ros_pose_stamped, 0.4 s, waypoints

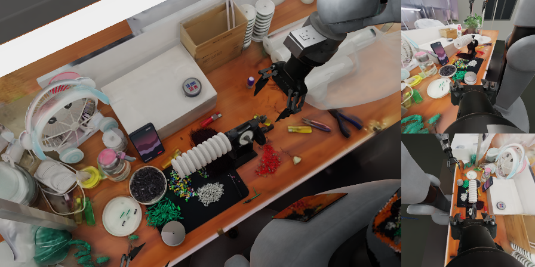R 315 -133 309, -2 37 -93, 100 4 0, 80. L 180 266 93, 35 -74 -57, -91 -42 0, 79. Camera 113 169 996, 31 -18 -93, -52 -86 0
right_pose: {position: {x: 0.3153, y: -0.1326, z: 0.3091}, orientation: {x: -0.681, y: -0.707, z: -0.131, w: 0.139}}
right_gripper: {position: 0.0802}
left_pose: {position: {x: 0.1800, y: 0.2659, z: 0.0926}, orientation: {x: 0.748, y: -0.476, z: 0.391, w: 0.248}}
left_gripper: {position: 0.0786}

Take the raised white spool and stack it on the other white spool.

finished: true
